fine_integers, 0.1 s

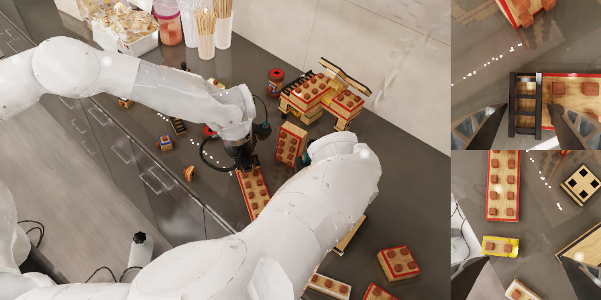R 497 -288 129, 12 23 -97, 88 -48 0, 74. L 563 -66 32, 26 1 -97, -46 -88 -13, 43. Camera 133 -458 807, 42 46 -78, 74 -67 0
49659,-28771,12915,-25694,-15275,-3355,7406,56302,-6554,3230,-29530,7428,-3864,4256

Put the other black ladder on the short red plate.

49687,-28777,12915,-25709,-15271,-3348,7478,56020,-6580,4319,-29529,7428,-3864,4375
